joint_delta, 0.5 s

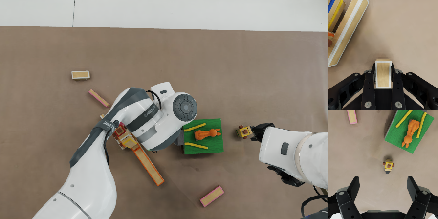R joints 38 -23 -17 -120 -7 100 -94, 425 -267 309, 0 -1 -100, 88 48 0, 80. L joints -41 35 -2 -87 18 119 -113, 570 16 19, 11 23 -97, 90 -43 0, 32. Camera 452 1 864, 15 -2 -99, 0 -100 2

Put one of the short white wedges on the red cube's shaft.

R500500500500500497500499 L500495499499500495501516
